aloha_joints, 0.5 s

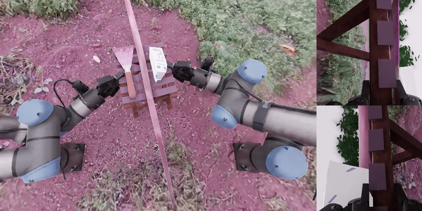R joints -33 -91 -128 -141 261 -91, 386 -39 257, 40 92 0, 0 0 -100, 27. L joints 11 -115 148 -32 -303 89, 340 159 255, 69 -72 0, 0 0 100, 27. Camera 74 3 750, 27 0 -96, 0 -100 0
[0.187, -2.012, 2.575, -0.563, -5.291, 1.555, 0.31, -0.572, -1.593, -2.231, -2.458, 4.554, -1.582, 0.31]

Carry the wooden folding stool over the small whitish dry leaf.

[0.367, -1.991, 2.566, -0.574, -5.118, 1.555, 0.00, -0.593, -1.675, -2.144, -2.454, 4.534, -1.589, 0.00]
